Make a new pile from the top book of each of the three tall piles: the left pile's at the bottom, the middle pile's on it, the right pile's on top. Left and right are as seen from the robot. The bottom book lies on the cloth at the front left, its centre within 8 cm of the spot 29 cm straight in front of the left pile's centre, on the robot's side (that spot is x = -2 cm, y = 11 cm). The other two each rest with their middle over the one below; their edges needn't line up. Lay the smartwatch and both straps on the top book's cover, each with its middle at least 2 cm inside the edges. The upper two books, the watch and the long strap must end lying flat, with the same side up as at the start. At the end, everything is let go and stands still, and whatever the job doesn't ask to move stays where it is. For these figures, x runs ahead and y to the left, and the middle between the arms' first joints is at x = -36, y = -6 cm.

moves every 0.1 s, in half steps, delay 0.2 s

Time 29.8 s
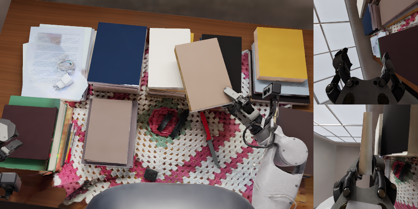C573 R552700320432495573498600505033e564701203 L409687286560533573480594474094e379589210

R377514431504468508490
R377526437502466506490e505500480
R375534442498464504490e518500493
R378552447496464496490
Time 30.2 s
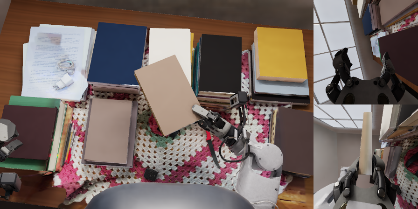C573 R525701305417488554492599510033e558701197 L409687286560533573480594474094e379589210

R378558455496464494490
R385564473494468490490
R389566485491470486490e507496558
R412558496493478484490e513496557
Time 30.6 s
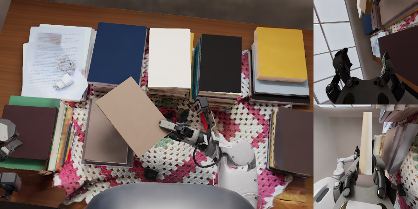C573 R501711295406491532492600506033e559701200 L409687286560533573480594474094e379589210

R432554499495482484490
R452546504495486486490
R460538506498488490490
R476528503498494494490
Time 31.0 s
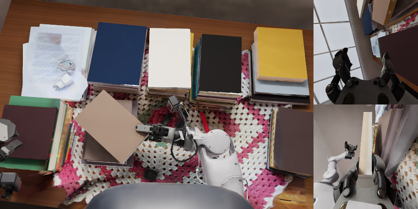C573 R485722295402502518502600502033e559700210 L409687286560533573480594474094e379589210

R488526501
R494518498498498500525e510498510
R496508498500498500525e510498508
R500510496500498496519
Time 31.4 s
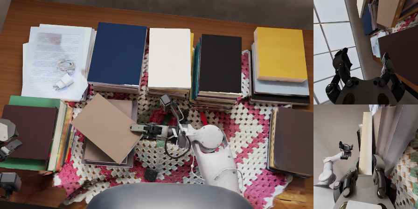C573 R482727296401505514505600501036e558699215 L409687286560533573480594474094e379589210

R502514494
R500512494
R500512494
R500508494
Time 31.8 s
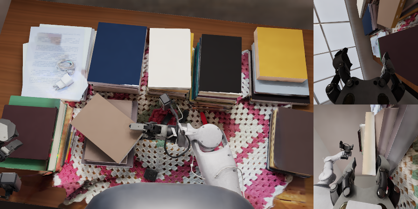C573 R481727296401504514505600502057e559699216 L409687286560533573480594474094e379589210

R520506493
R538502492
R554500494
R560500493
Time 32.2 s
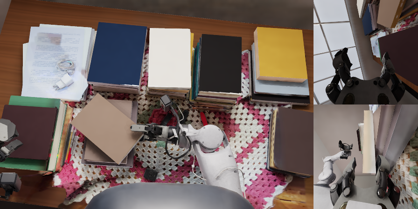C573 R483727295401505513506600501057e561699215 L409687286560533573480594474094e379589210

R554502494
R544502494e544498492
R524502495e534498496
R510508496
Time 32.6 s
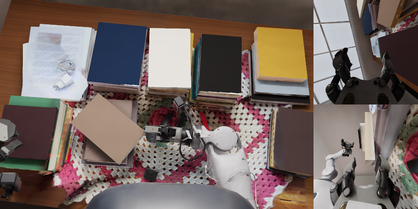C573 R494727294401505514505600501058e566700213 L409687286560533573480594474094e379589210

hold
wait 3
R501504488510494490500
R505504478519488481500
R508508464533480468500
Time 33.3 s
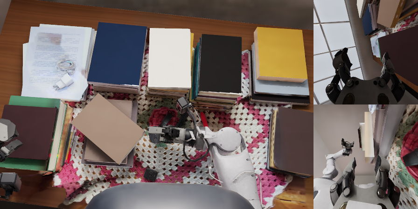C573 R496727293401507513507600503058e570699213 L409687286560533573480594474094e379589210

R510516452542474460500
R512514445546470456500e568486493
R512512445546470454500e570482493
R515514443548468452500
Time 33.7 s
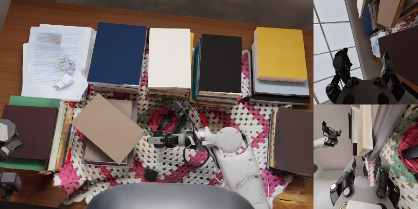C573 R497730286404528503528592529058e577698211 L409687286560533573480594474094e379589210

R514510445548468454500
R511510443548468454500
R509510440548468454500
R509510440546470454500
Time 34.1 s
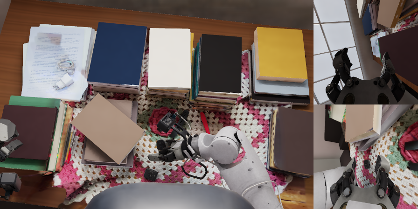C573 R501733277420560499545562565058e588695210 L409687286560533573480594474094e379589210

R507512440544470456500e538482502
R504510446538472462500e532482509
R506508456535476466500
R504504466527482475500
